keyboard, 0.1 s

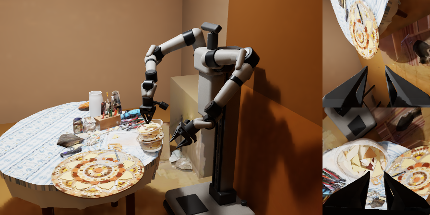R -68 686 1673, 2 100 -1, -26 -1 -96, 31. L 63 689 1404, -70 71 6, 71 70 -6, 40. Camera 870, 0 34 94, 100 0 0

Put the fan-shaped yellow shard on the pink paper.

R> f2
